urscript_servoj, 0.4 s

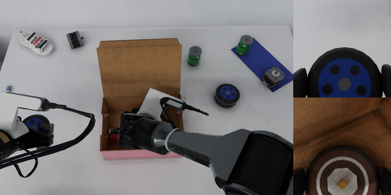R joints 59 122 -80 -38 54 104, 307 -4 25, 46 -20 -87, -41 -91 -1, 70. L joints -9 51 -35 1 41 -2, 234 269 166, 60 -5 -80, -14 -99 -4, 70. Camera 5 1 706, 49 2 -87, 1 -100 -2
servoj([1.0218, 2.1209, -1.3958, -0.6571, 0.9502, 1.8233]) # right
rq_move(54) # right
servoj([-0.1503, 0.8858, -0.6156, 0.0128, 0.7236, -0.0267]) # left
rq_move(54) # left

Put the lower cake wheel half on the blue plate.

servoj([1.0205, 2.0778, -1.4218, -0.6284, 1.0058, 1.7711]) # right
rq_move(173) # right
rq_move(172) # left
